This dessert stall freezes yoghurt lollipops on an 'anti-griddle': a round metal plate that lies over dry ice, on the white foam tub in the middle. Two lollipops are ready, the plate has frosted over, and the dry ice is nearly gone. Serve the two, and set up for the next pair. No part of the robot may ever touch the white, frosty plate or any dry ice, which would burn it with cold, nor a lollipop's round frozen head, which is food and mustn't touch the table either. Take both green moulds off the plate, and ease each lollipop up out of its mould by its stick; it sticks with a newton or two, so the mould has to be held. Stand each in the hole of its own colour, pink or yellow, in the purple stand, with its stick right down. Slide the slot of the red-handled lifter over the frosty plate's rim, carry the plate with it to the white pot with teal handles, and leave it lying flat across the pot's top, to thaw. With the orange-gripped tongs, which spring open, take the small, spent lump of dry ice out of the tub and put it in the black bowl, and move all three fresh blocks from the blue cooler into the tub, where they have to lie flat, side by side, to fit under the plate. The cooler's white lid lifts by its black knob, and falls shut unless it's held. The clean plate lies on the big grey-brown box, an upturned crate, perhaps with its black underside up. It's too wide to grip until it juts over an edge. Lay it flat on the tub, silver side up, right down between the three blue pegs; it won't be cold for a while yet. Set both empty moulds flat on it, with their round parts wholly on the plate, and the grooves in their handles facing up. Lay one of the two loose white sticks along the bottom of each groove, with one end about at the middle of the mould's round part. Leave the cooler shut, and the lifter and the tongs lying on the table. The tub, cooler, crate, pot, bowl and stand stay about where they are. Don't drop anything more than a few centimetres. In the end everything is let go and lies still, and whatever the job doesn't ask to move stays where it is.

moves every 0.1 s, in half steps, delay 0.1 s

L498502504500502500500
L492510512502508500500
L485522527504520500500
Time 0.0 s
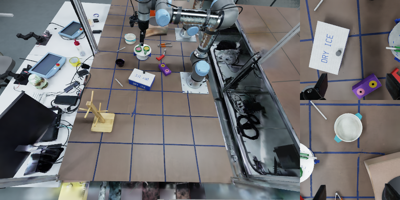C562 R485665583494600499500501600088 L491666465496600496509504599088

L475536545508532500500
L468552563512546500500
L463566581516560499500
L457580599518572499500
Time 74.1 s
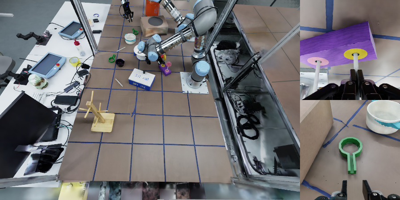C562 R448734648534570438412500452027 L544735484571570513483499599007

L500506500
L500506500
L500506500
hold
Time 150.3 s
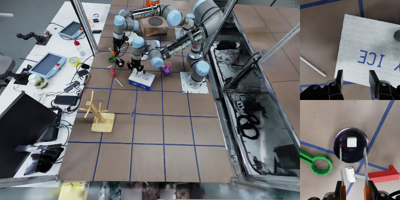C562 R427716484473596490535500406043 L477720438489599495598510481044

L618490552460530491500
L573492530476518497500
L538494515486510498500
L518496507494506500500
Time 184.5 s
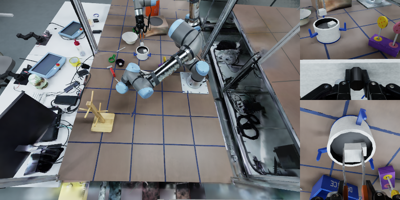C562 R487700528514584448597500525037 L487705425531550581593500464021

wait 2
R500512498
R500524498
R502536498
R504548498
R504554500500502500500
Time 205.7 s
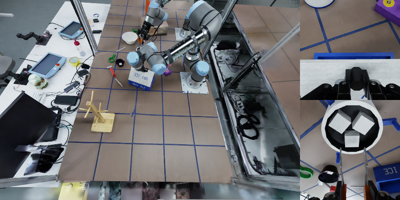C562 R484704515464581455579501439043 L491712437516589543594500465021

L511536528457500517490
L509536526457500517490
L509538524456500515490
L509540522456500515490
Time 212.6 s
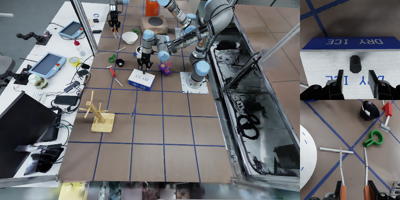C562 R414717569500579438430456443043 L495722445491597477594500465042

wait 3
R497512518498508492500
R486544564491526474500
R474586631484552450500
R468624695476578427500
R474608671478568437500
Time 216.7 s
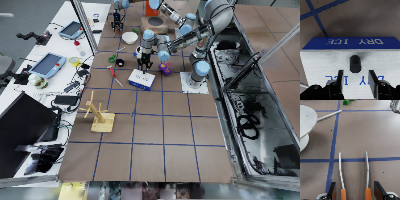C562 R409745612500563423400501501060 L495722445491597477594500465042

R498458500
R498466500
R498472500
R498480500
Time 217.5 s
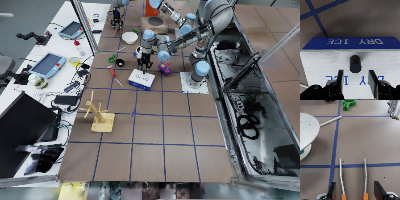C562 R409740612500563423400500501060 L495722445491597477594500465042

hold
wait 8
R504500504502502498500
R514490514506504494500
R533476531510510488500
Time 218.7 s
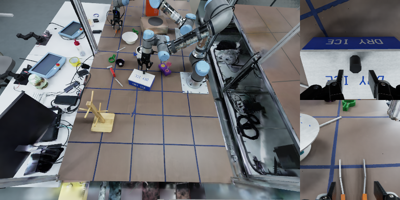C562 R409739612499564423400500501060 L495722445491597477594500465042

R554454552517516481500
R580434575523526475500
R609422595529534469500
R637410606535542463500
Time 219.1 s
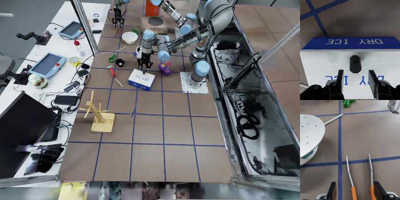C562 R415736617500568427400507507060 L495722445491597477594500465042

R668406615539550459500
R698406618545558457500
R724410615547566454500
R681432586537552465500
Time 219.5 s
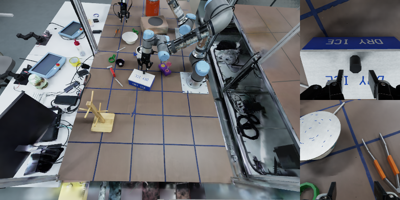C562 R433725630499579438406521528060 L495722445491597477594500465042

R697440580539558467500
R712450573541562467500
R740458572545570465500
R696470556535556473500
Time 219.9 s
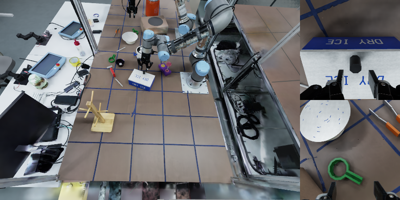C562 R458717640499588453420527553060 L495722445491597477594500465042

R708480549537560475500
R713490541537564477500
R725498535539568477500
R729508529539570477500
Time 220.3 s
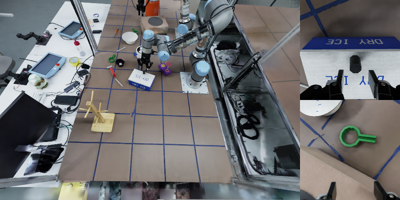C562 R483714646499595468440525576060 L495722445491597477594500465042

R717516521537566481500
R691520516533560483500
R656520511528550487500
R614516506520536491500
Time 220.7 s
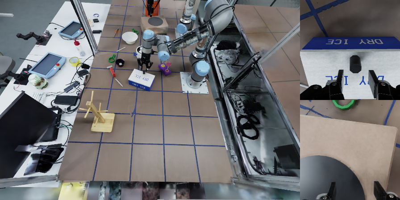C562 R509716649501599483465516592060 L495722445491597477594500465042

R574512504514524496500
R542506503508514498500
R522504501504508498500
R512500502
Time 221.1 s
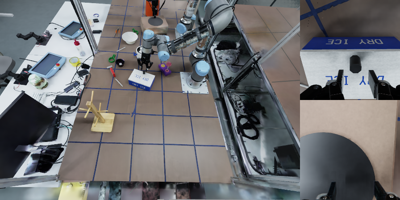C562 R520718649502599489476511596060 L495722445491597477594500465042

R506500502
R504498502
hold
hold
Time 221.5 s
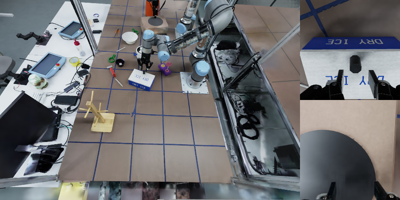C562 R521718650503599490477511597060 L495722445491597477594500465042

hold
hold
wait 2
R498508500500500502528
R498516500500500502528
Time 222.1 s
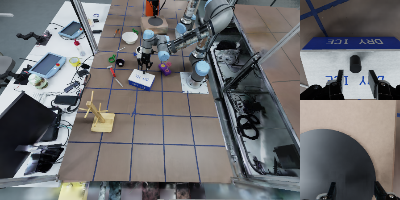C562 R521717650503599490478511597060 L495722445491597477594500465042

R498522500500500502528
R498528500500500500528
R500532498500500500517
R500532498
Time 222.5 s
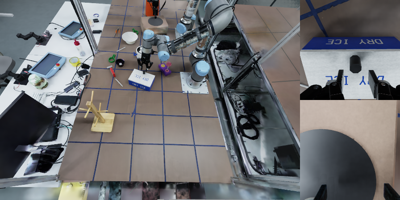C562 R521719650502599490478510597087 L495722445491597477594500465042

R500530496
R500528496
R500520496
R500514496
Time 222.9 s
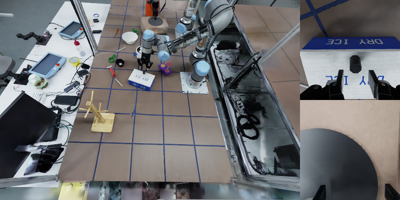C562 R521723650502599490478510597088 L495722445491597477594500465042

R500508492
R502506488
R501504482
R503502480
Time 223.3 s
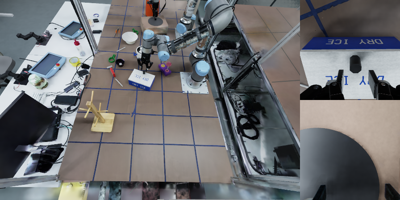C562 R521724649502599490478510597088 L495722445491597477594500465042

R503500476
R505500472
R507500468
R507500464
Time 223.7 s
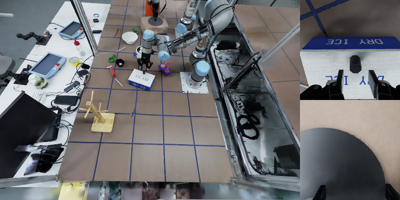C562 R521724647502599490478510597088 L495722445491597477594500465042

R507500462
R507500460
R507502460
R509502460
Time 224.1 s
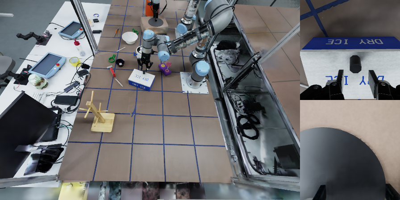C562 R522724643502599490478510597088 L495722445491597477594500465042

R509502460
R509500462
R507500462
R507500462
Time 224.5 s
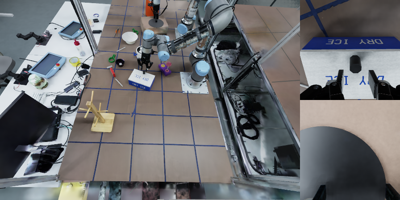C562 R523724639502599490478510597088 L495722445491597477594500465042

R505500470
R505500470
R505500472
R505502474
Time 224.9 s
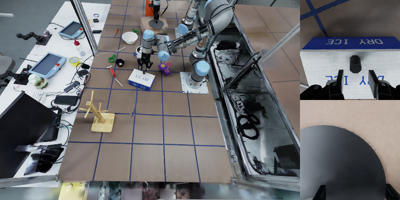C562 R524724635502599490478510597088 L495722445491597477594500465042

R505502480
R504502486
R502490492
R500478496
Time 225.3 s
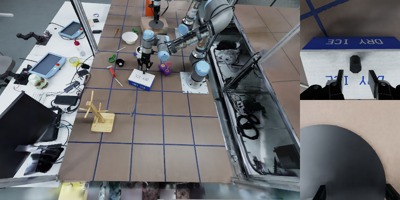C562 R525724633502599490478510597088 L495722445491597477594500465042

R500466498
R496466500
R496464502
R496464502
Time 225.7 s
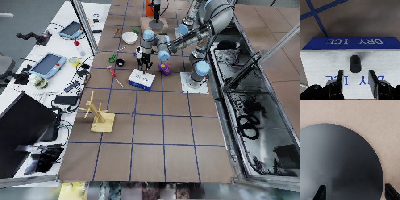C562 R525721633502599490478510597088 L495722445491597477594500465042

R498472502
R498480502
R498488502
R498494500
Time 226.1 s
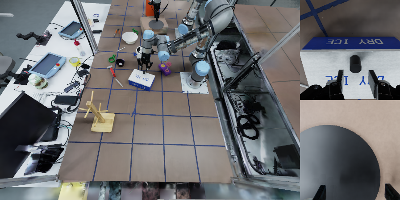C562 R525718633502599490478510597088 L495722445491597477594500465042

hold
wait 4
R500500496502500498500
R498498490508500490500
R495494478515500479500
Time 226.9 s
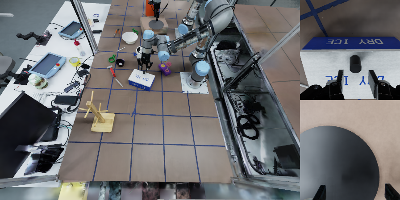C562 R524717633502599490478510597088 L495722445491597477594500465042

R489490462527500469500
R480482449541498463500
R470474435553496462500
R457464421565494466500
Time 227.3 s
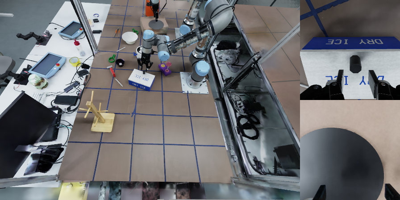C562 R523715630513599500479503598088 L495722445491597477594500465042

R445456410573492476500
R437452400578488485500
R433450398574486496500
R439454402564486502500
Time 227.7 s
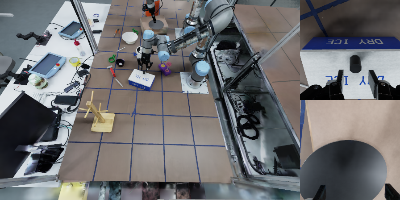C562 R517711620525593528475478594088 L495722445491597477594500465042

R451464420548486504500
R466476443532490505500
R481486465520494503500
R489494482510496502500
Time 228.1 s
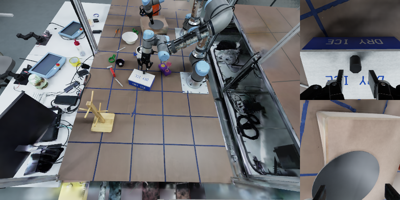C562 R511706610522585549471458586088 L495722445491597477594500465042

R496498490
R498500496
hold
hold
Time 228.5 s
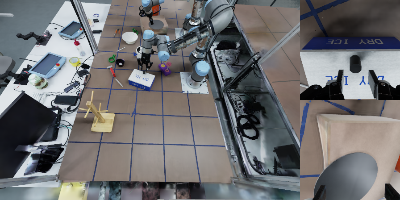C562 R510705609521583552470455584088 L495722445491597477594500465042

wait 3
R506508498504500502500
R522530489516494505500
R543556477534488513500
R569582464553478524500
R593594455567468540500
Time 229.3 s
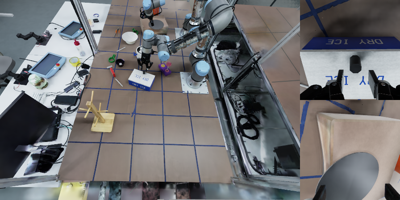C562 R512708607518580557469449580088 L495722445491597477594500465042

R611592452574456554500
R619578452574448566500
R619558456564444572500
R607536465552446568500
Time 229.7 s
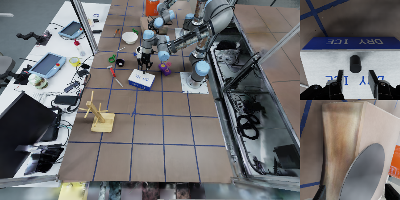C562 R524719602493560579470423556088 L495722445491597477594500465042

R583518473536454555500
R558508484523468537500
R534502491513480524500
R518500495506490512500
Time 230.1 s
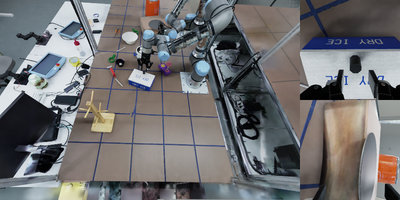C562 R535723598465540584482409536088 L495722445491597477594500465042

R510500498502494506500
R504500500
hold
hold
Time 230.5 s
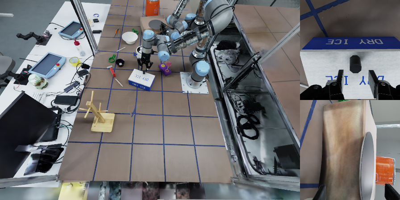C562 R536723598461537584484407534088 L495722445491597477594500465042

hold
hold
hold
hold
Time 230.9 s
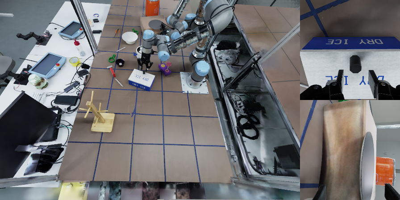C562 R536723598460537584484407534088 L495722445491597477594500465042

hold
hold
R494500506500502500460
R490500510500502500460
R487500518500502500460
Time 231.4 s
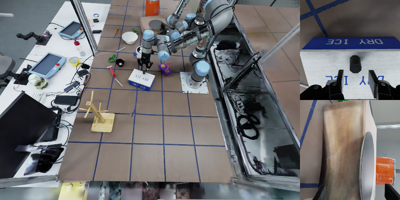C562 R536723598460538584484407534088 L495722445491597477594500465042

R483500525
R485502531500500500460
R485502533502500500471
R485502534502500500485
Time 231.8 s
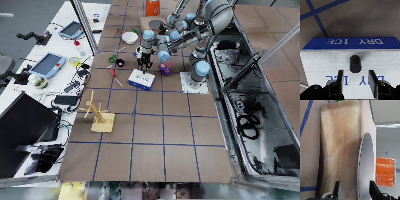C562 R535722600461538584484407534048 L495722445491597477594500465042

R485502534502500500484
R485502534500500500491
R487502532
R491502526
